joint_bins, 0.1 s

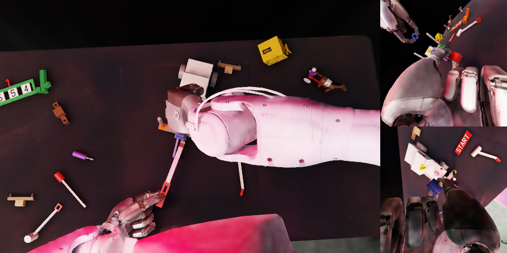R joints 110 -27 -26 106 -121 28 -4, 438 -4 186, 42 -26 -87, -53 -85 0, 24, tips -51 -72 198, -47 -105 199, -28 -75 101, -8 -76 93, 11 -84 84. L joints 40 -70 -4 119 7 -19 8, 249 93 72, 31 -95 0, 5 2 -100, 10, tips -44 86 191, -43 104 190, -28 79 97, -7 80 91, 12 87 82. Camera 240 24 946, 20 -2 -98, -11 -99 0

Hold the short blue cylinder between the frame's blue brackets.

127 130 126 127 126 126 129 0 128 128 128 128 128 128 128 128 128 128 128 128 128 128 128 127 128 128 128 128 128 129 0 128 128 128 128 128 128 128 128 128 128 128 128 128 128 128
